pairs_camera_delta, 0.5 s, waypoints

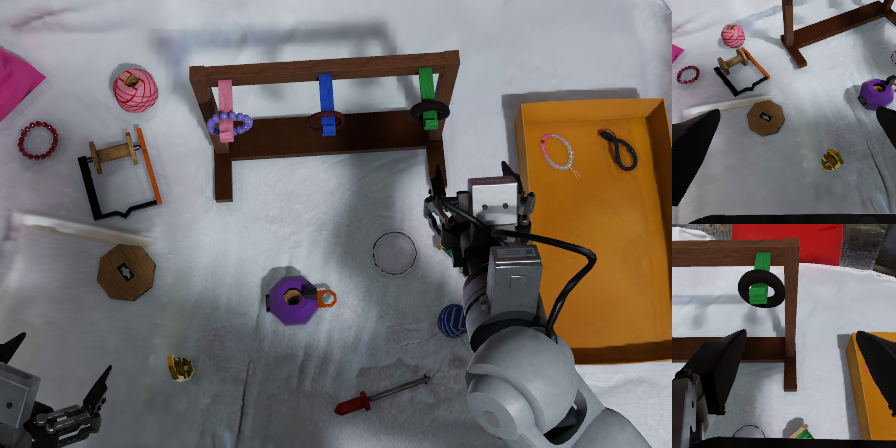R 151 -62 1026, -4 -69 72, 100 -5 2, 73. L -282 133 958, 27 -56 78, 94 34 -7, 98. Camera 1229, 0 -32 -95

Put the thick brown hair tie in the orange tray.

R: position x=-35 y=-22 z=+7 rotation rx=+1.0 ry=+0.2 rz=+0.9 grip=-1
